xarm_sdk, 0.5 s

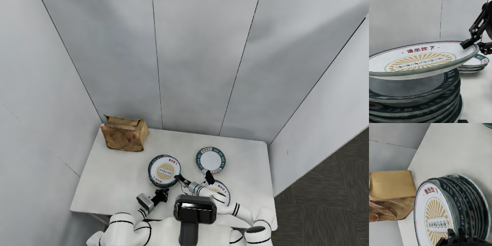R 336 85 141, 49 66 -57, -34 -46 -82, 9. L 291 137 36, 76 -55 -35, -59 -81 0, 0. Camera -94 24 1387, 54 3 -84, 8 -100 2
right.set_servo_cartesian([336.4, 84.9, 141.2, -125.1, -0.2, -36.7])
right.set_gripper_position(120)
left.set_servo_cartesian([291.4, 136.9, 35.7, 179.3, -69.8, -35.4])
left.set_gripper_position(0)

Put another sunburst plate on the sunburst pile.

right.set_servo_cartesian([305.2, 3.7, 179.5, -124.2, 0.1, -38.1])
right.set_gripper_position(0)
left.set_servo_cartesian([286.3, 135.7, 35.6, 179.3, -69.7, -35.3])
